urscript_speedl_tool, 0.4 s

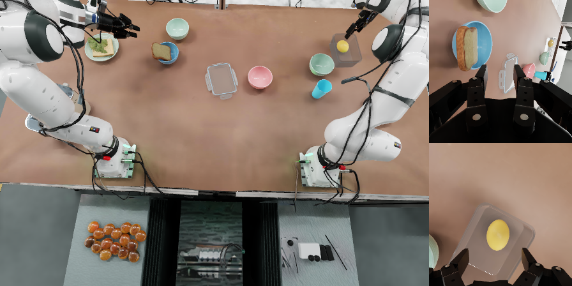R 775 991 923, 1 100 0, 85 -1 52, 83. L -384 885 833, 79 59 18, 57 -81 13, 39. Camera 1116, 1 96 28, 100 -1 0

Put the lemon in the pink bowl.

speedl(in_tool([-0.001, 0.000, 0.000, 0.00, -0.01, -0.01]), a=5) # right
rq_move(15) # right
speedl(in_tool([0.000, 0.000, 0.000, 0.00, 0.00, 0.00]), a=5) # left
rq_move(145) # left
